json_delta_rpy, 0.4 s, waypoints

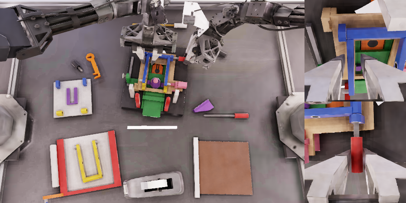R 200 -112 59, -21 53 -82, 93 -15 -34, 13. L 190 13 71, -29 2 -96, -14 -99 3, 18. Camera -161 14 798, 30 -2 -96, -1 -100 1

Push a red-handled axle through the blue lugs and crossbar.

{"right": {"position": {"x": 1.4, "y": 7.7, "z": 0.3}, "rotation": {"roll": -0.1, "pitch": -0.8, "yaw": 0.8}, "grip": 0.00}, "left": {"position": {"x": 0.1, "y": -0.2, "z": 0.0}}}
